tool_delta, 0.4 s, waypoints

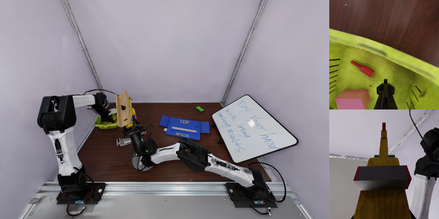R -194 429 445, -38 -56 73, -89 45 -11, 44. L -408 597 611, 13 96 25, 36 19 -92, 4. Camera 651, 0 63 78, 100 1 0

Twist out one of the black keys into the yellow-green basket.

R500500500500500500456 L498504502498498499496
